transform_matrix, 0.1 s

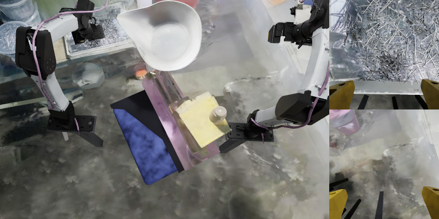R 279 -449 304, 45 -1 -89, -2 -100 0, 94. L 410 359 80, 36 14 -92, 36 -93 -1, 84. Camera -262 -20 969, 34 1 -94, 5 -100 1
right matrix: 0.892 -0.017 0.451 0.279 -0.016 -1.000 -0.007 -0.449 0.451 -0.001 -0.892 0.304; gripper: 0.094
left matrix: 0.863 0.359 0.356 0.410 0.330 -0.933 0.143 0.359 0.384 -0.006 -0.923 0.080; gripper: 0.084

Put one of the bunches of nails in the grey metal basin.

left matrix: 0.868 0.339 0.363 0.407 0.310 -0.941 0.138 0.359 0.388 -0.008 -0.922 0.080
